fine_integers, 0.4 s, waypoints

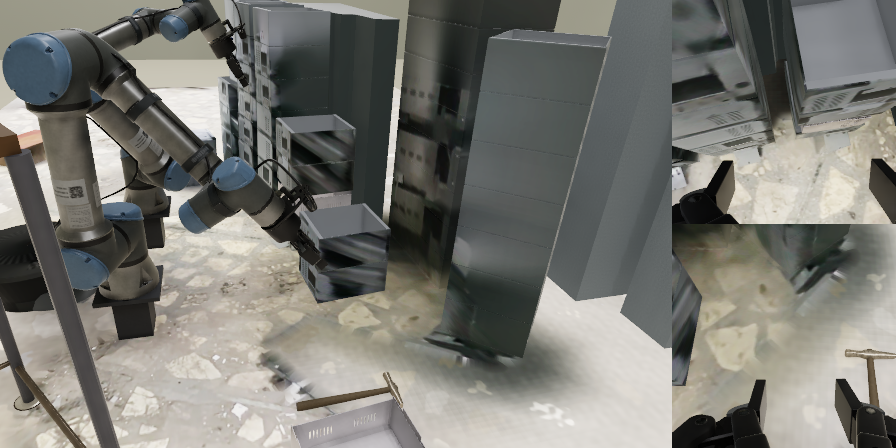R 466 -478 313, 63 8 -77, 11 -99 -2, 48. L 374 307 565, 49 1 -87, -2 -100 -2, 88. Camera 244 -1444 910, 23 86 -45, 97 -24 3
46644,-47837,31251,-29041,-1570,-10383,4818,37395,30660,56476,-30301,322,-7857,8759

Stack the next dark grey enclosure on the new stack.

47848,-32118,35799,-29023,-1569,-10454,4780,37395,30661,56475,-30302,322,-7857,8760
